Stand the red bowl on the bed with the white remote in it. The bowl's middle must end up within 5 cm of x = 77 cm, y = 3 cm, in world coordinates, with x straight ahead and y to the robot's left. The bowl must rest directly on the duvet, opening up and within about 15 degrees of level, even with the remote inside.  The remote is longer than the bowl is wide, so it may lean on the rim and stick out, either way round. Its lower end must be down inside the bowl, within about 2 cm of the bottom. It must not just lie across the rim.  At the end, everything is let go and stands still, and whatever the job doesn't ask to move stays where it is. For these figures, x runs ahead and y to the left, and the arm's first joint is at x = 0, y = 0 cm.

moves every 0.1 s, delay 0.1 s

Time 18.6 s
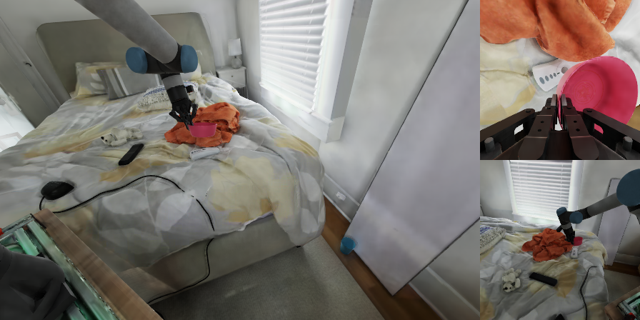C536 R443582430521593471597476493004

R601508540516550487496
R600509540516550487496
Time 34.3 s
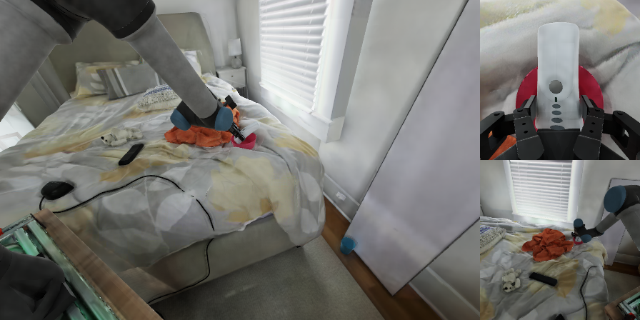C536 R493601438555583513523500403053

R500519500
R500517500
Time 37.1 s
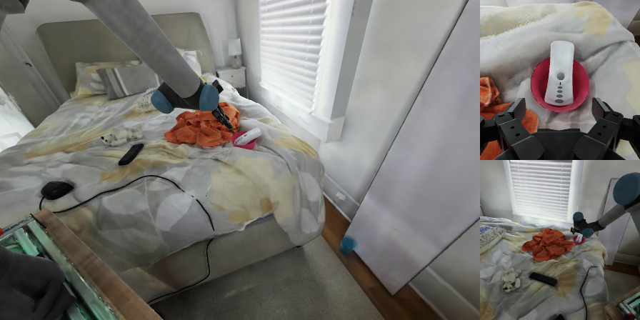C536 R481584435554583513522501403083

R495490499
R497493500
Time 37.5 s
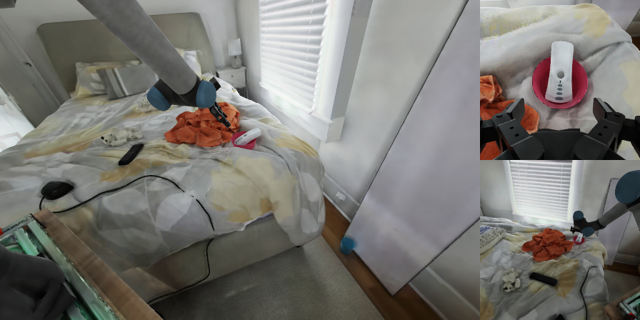C536 R480582435554583513523500403085

R499496500
R500497500
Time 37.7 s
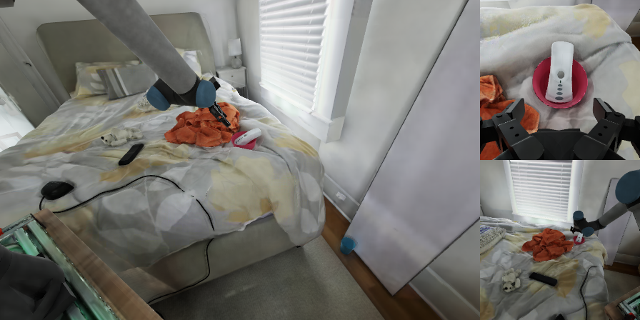C536 R480581435554583513523500403085

hold
hold
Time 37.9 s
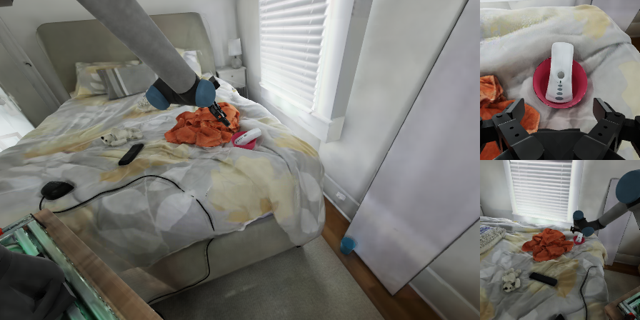C536 R480581435554583513523501403085

hold
hold
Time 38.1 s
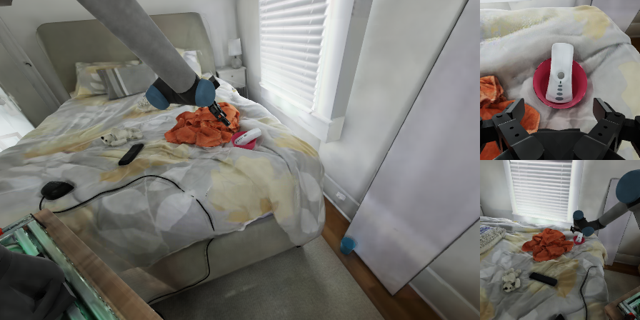C536 R480581435554583513523501403085

hold
hold
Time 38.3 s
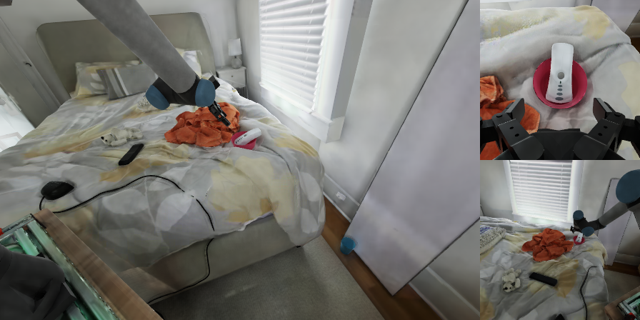C536 R480581435554583513523501403085

hold
hold
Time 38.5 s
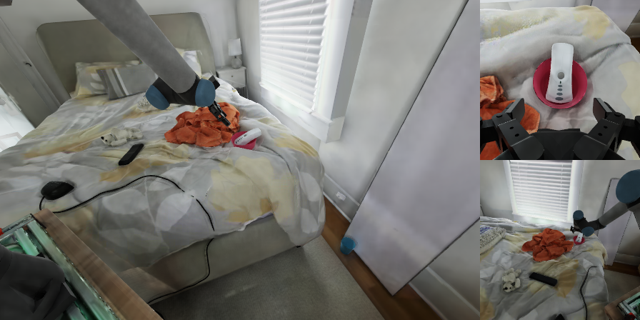C536 R480581435554583513523501403085

hold
hold
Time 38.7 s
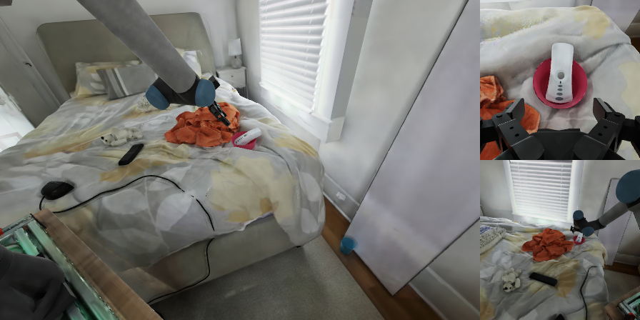C536 R480581435554583513523501403085

hold
hold
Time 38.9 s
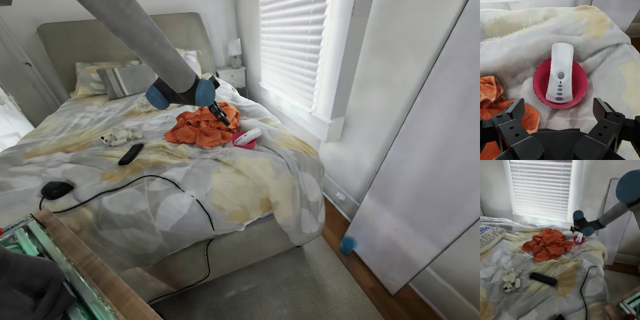C536 R480581435554583513523501403085

hold
hold
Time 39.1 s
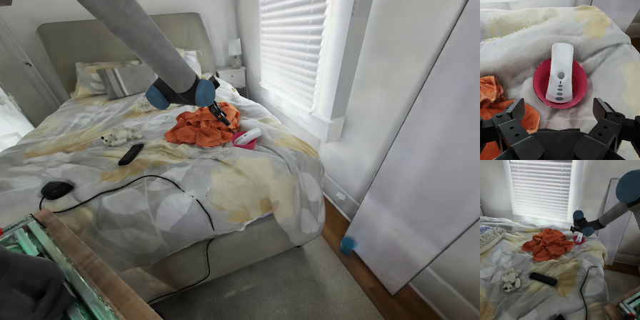C536 R480581435554583513523501403085

done
